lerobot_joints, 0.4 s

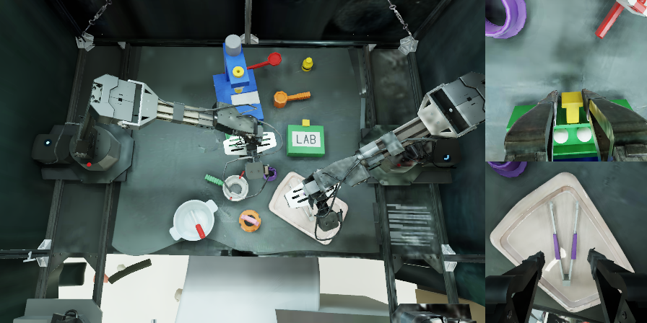R joints 25 4 31 1 55 -85, -141 -175 52, -2 -1 -100, 36 -93 1, 50. L joints 0 31 -6 -1 64 79, 2 -6 31, -1 -1 -100, -18 98 -1, 20. Camera -300 20 983, 27 -1 -96, 1 -100 1
{"right_j1.pos": 25.3, "right_j2.pos": 3.6, "right_j3.pos": 30.6, "right_j4.pos": 0.7, "right_j5.pos": 55.1, "right_j6.pos": -85.2, "right_grip.pos": 78, "left_j1.pos": 0.2, "left_j2.pos": 31.1, "left_j3.pos": -6.4, "left_j4.pos": -0.5, "left_j5.pos": 64.3, "left_j6.pos": 78.7, "left_grip.pos": 31}

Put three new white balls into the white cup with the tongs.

{"right_j1.pos": 25.3, "right_j2.pos": 3.6, "right_j3.pos": 30.6, "right_j4.pos": 0.7, "right_j5.pos": 55.1, "right_j6.pos": -85.2, "right_grip.pos": 79, "left_j1.pos": -1.9, "left_j2.pos": 31.8, "left_j3.pos": -7.4, "left_j4.pos": -0.6, "left_j5.pos": 64.6, "left_j6.pos": 76.7, "left_grip.pos": 11}
